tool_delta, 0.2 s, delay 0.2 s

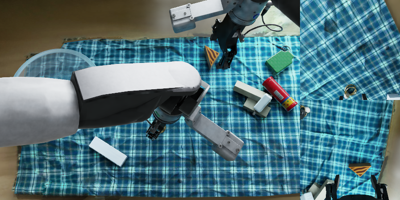R 115 790 404, -19 98 -6, -13 3 99, 67. L -23 823 239, -15 99 8, -54 -1 -84, 41. Camera 865, -5 94 34, 100 5 0

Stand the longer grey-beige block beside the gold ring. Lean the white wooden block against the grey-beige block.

R451444491492487544480 L496498478501500500501
